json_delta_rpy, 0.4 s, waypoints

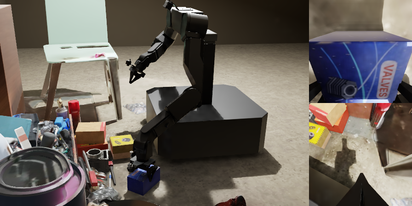R 401 -226 308, 57 28 -77, 43 -90 -1, 0. L 410 475 50, 1 2 -100, 75 -66 -1, 81. Base. Camera 561 1859 926, -14 -93 -34, -99 15 0

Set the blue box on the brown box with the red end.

{"right": {"position": {"x": 0.2, "y": 0.1, "z": 0.2}}, "left": {"position": {"x": -27.2, "y": -17.9, "z": 22.2}, "rotation": {"roll": -2.0, "pitch": 4.1, "yaw": 1.4}, "grip": 0.41}}
